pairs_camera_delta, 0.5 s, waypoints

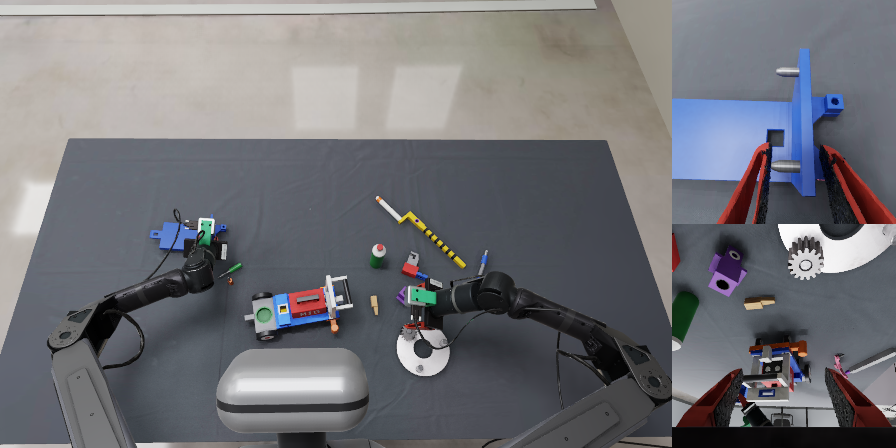R 178 202 1074, -63 26 73, -10 91 -41, 74. L -352 45 1255, -15 -32 93, 98 8 19, 32. Camera 1208, 2 -45 -89

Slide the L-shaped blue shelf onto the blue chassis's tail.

R: position x=+0 y=+0 z=+0 rotation rx=+0.0 ry=-0.1 rz=+0.0 grip=+1 | L: position x=+0 y=+1 z=+6 rotation rx=+0.1 ry=+0.1 rz=+0.9 grip=-32
